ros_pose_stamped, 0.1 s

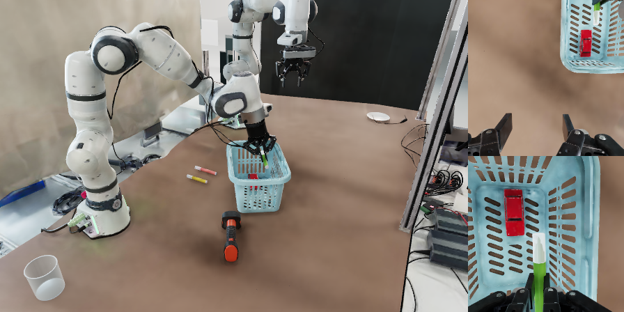R 435 -97 201, 21 15 -97, 80 54 26, 14. L 427 169 422, 0 0 -100, -82 -57 0, 63. Camera 882 -1126 857, -43 75 -50, 87 49 0
right_pose: {position: {x: 0.4347, y: -0.0971, z: 0.2005}, orientation: {x: 0.463, y: 0.877, z: 0.117, w: 0.059}}
right_gripper: {position: 0.0142}
left_pose: {position: {x: 0.4267, y: 0.1689, z: 0.4216}, orientation: {x: -0.885, y: 0.466, z: 0.001, w: 0.002}}
left_gripper: {position: 0.0628}

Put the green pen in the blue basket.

right_pose: {position: {x: 0.4371, y: -0.1016, z: 0.1524}, orientation: {x: 0.464, y: 0.876, z: 0.116, w: 0.058}}
right_gripper: {position: 0.0002}
left_pose: {position: {x: 0.4268, y: 0.1688, z: 0.4217}, orientation: {x: -0.885, y: 0.466, z: 0.001, w: 0.001}}
left_gripper: {position: 0.0625}
